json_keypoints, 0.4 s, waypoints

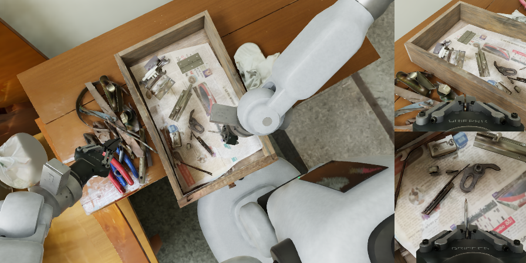R 275 60 21, 11 15 -98, 80 -60 0, 4. L 369 325 146, 36 -61 -71, -86 -51 0, 4. Camera 179 198 906, 15 -8 -99, -47 -88 0
{"right": {"points": [261.5, 42.7, 138.5, 265.2, 67.6, 20.6, 284.6, 53.1, 20.6]}, "left": {"points": [326.6, 397.3, 231.6, 359.3, 318.6, 146.4, 379.7, 330.5, 146.4]}}

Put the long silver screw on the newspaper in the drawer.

{"right": {"points": [278.5, 38.6, 178.1, 282.6, 61.5, 59.9, 298.7, 49.7, 59.9]}, "left": {"points": [326.9, 397.1, 231.7, 359.8, 318.6, 146.4, 379.8, 330.3, 146.4]}}
